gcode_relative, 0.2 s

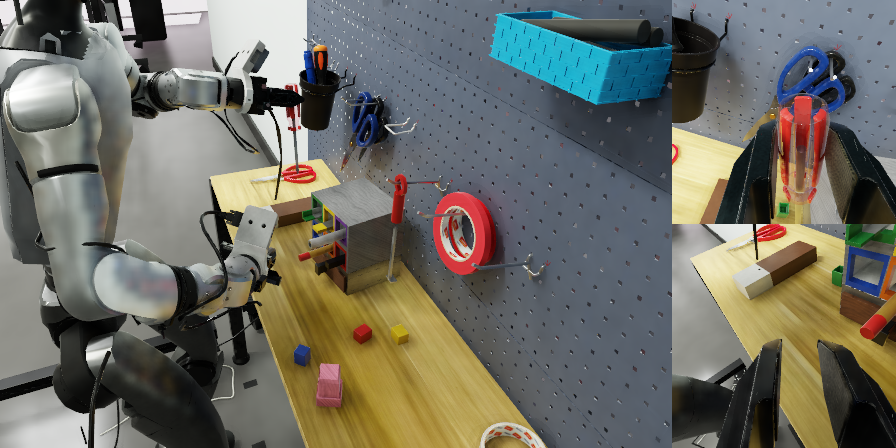R 214 -1 96, 36 87 -33, 88 -44 -19, 21. L 302 170 288, 93 27 -25, 32 -93 20, 25. Camera 162 -711 605, 20 81 -55, 97 -24 0

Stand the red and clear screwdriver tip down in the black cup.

T1 G91 G1 X0.0 Y0.0 Z0.0 A0.0 B0.0 C0.0 S21.7
T2 G91 G1 X2.2 Y6.8 Z17.0 A3.2 B-2.9 C1.1 S12.1
